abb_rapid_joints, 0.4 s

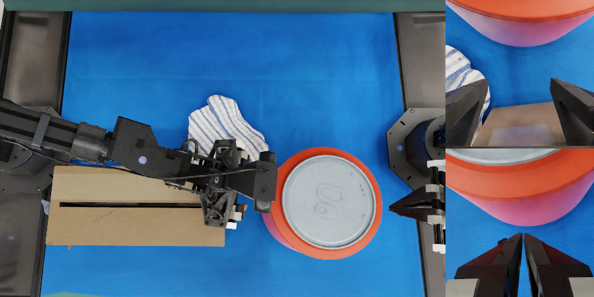R joints 80 -39 59 -43 69 105, -138 -310 164, 0 65 -76, 99 -13 -11, 0. L joints -13 12 10 4 37 -9, -103 -28 140, -6 -50 -86, -99 11 0, 51. Camera -164 10 793, 21 1 -98, 1 -100 -1
T_ROB_R: MoveAbsJ [80.3,-39.4,58.9,-42.7,68.7,105.1], vmax, fine, tool0;
T_ROB_R: g_MoveTo 0.0;
T_ROB_L: MoveAbsJ [-13.0,12.3,10.2,3.8,36.9,-8.8], vmax, fine, tool0;
T_ROB_L: g_MoveTo 50.6;

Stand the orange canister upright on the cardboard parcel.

T_ROB_R: MoveAbsJ [82.0,-34.7,60.5,-47.1,68.7,108.8], vmax, fine, tool0;
T_ROB_L: MoveAbsJ [-13.5,14.5,6.3,4.4,38.9,-9.4], vmax, fine, tool0;
